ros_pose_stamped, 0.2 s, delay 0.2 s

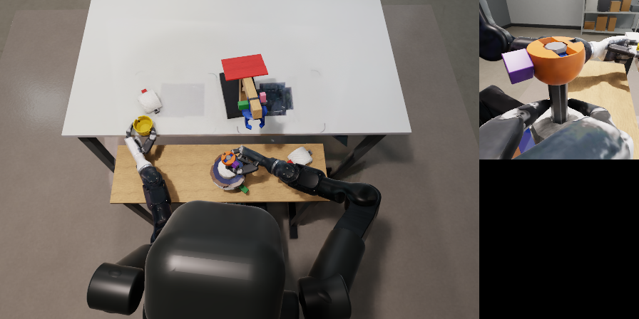R 397 15 73, -34 89 -31, 94 35 -2, 17, tips -2 93 167, 6 135 172, -6 102 117, -26 105 118, -44 107 116. L 552 340 26, 98 -21 0, 21 98 0, 68, tips -6 64 181, -5 149 188, 9 98 122, 27 101 123, 45 104 119. Camera 12 -37 1085, 37 1 -93, 4 -100 0
right_pose: {position: {x: 0.3970, y: 0.0152, z: 0.0734}, orientation: {x: -0.466, y: -0.661, z: -0.328, w: 0.488}}
right_gripper: {position: 0.0168}
right_thumb: {thumb_x: -0.0016, thumb_y: 0.0930, thumb_z: 0.1671}
right_index: {index_x: 0.0059, index_y: 0.1347, index_z: 0.1721}
right_middle: {middle_x: -0.0064, middle_y: 0.1024, middle_z: 0.1175}
right_ring: {ring_x: -0.0260, ring_y: 0.1049, ring_z: 0.1178}
right_little: {little_x: -0.0441, little_y: 0.1073, little_z: 0.1161}
left_pose: {position: {x: 0.5524, y: 0.3403, z: 0.0262}, orientation: {x: 0.075, y: 0.702, z: -0.073, w: 0.705}}
left_gripper: {position: 0.0683}
left_thumb: {thumb_x: -0.0065, thumb_y: 0.0636, thumb_z: 0.1813}
left_index: {index_x: -0.0052, index_y: 0.1492, index_z: 0.1877}
left_middle: {middle_x: 0.0094, middle_y: 0.0982, middle_z: 0.1217}
left_ring: {ring_x: 0.0266, ring_y: 0.1011, ring_z: 0.1235}
left_little: {little_x: 0.0446, little_y: 0.1042, little_z: 0.1194}

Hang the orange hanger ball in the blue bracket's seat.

right_pose: {position: {x: 0.3877, y: -0.0100, z: 0.1529}, orientation: {x: -0.473, y: -0.659, z: -0.334, w: 0.481}}
right_gripper: {position: 0.0000}
right_index: {index_x: 0.0059, index_y: 0.1345, index_z: 0.1720}
right_ring: {ring_x: -0.0260, ring_y: 0.1049, ring_z: 0.1176}
right_little: {little_x: -0.0441, little_y: 0.1073, little_z: 0.1160}
left_pose: {position: {x: 0.5523, y: 0.3403, z: 0.0259}, orientation: {x: 0.075, y: 0.703, z: -0.073, w: 0.704}}
left_gripper: {position: 0.0224}
left_index: {index_x: -0.0052, index_y: 0.1493, index_z: 0.1877}
